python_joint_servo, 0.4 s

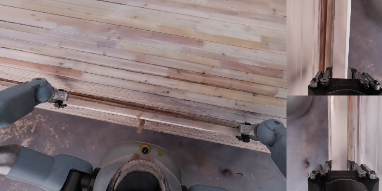R joints -72 -30 5 113 28 -7 -37, 312 -460 547, 8 0 -100, 100 0 8, 40. L joints 75 38 -3 -114 -35 5 31, 304 461 548, 8 0 -100, -100 -2 -8, 40. Camera 140 8 1628, 25 5 -97, 19 -98 0
right.servo_j([-1.249, -0.530, 0.086, 1.971, 0.481, -0.128, -0.650])
right.gripper.move(0.040)
left.servo_j([1.311, 0.667, -0.056, -1.987, -0.603, 0.079, 0.540])
left.gripper.move(0.040)

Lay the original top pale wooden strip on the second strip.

right.servo_j([-1.249, -0.530, 0.090, 1.969, 0.482, -0.128, -0.648])
right.gripper.move(0.000)
left.servo_j([1.310, 0.665, -0.059, -1.986, -0.604, 0.081, 0.537])
left.gripper.move(0.000)
